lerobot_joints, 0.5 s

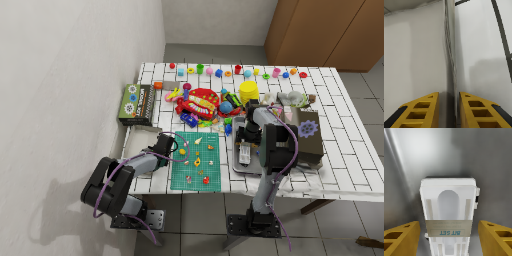R joints 1 114 80 -57 0 8, 358 -221 31, -2 0 -100, -12 -99 0, 56. L joints -21 80 29 -12 -24 -4, 281 195 24, 53 24 -81, -9 -94 -33, 17. Camera -177 14 946, 55 2 -83, 6 -100 1
{"right_j1.pos": 1.3, "right_j2.pos": 114.0, "right_j3.pos": 79.8, "right_j4.pos": -57.0, "right_j5.pos": -0.2, "right_j6.pos": 7.9, "right_grip.pos": 60, "left_j1.pos": -20.9, "left_j2.pos": 79.6, "left_j3.pos": 28.8, "left_j4.pos": -12.2, "left_j5.pos": -24.5, "left_j6.pos": -4.4, "left_grip.pos": 18}

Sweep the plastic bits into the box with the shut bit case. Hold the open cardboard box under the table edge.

{"right_j1.pos": 1.1, "right_j2.pos": 114.1, "right_j3.pos": 78.0, "right_j4.pos": -54.6, "right_j5.pos": -0.2, "right_j6.pos": 7.2, "right_grip.pos": 59, "left_j1.pos": -21.0, "left_j2.pos": 79.6, "left_j3.pos": 29.1, "left_j4.pos": -12.3, "left_j5.pos": -22.8, "left_j6.pos": -4.7, "left_grip.pos": 18}
